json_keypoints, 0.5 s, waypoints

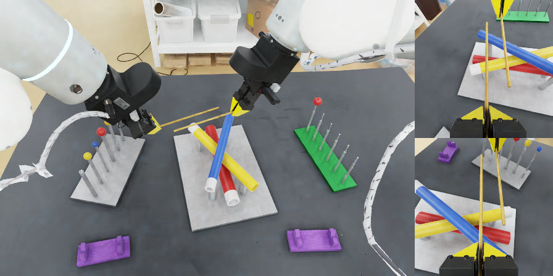R 650 -49 148, -12 47 -87, 92 39 8, 3. L 601 131 150, 26 -41 -88, -92 -39 -9, 4. Camera 183 23 592, 66 -1 -75, -2 -100 -1
{"right": {"points": [664.4, -105.3, 252.9, 639.0, -53.6, 147.0, 660.5, -44.4, 148.9]}, "left": {"points": [569.4, 180.0, 255.5, 589.8, 126.8, 149.3, 611.4, 136.0, 151.4]}}

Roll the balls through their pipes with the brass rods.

{"right": {"points": [624.2, 90.8, 253.7, 597.9, 141.5, 147.7, 614.7, 151.9, 150.4]}, "left": {"points": [490.8, 356.0, 254.6, 524.8, 310.0, 148.6, 541.7, 320.4, 151.4]}}
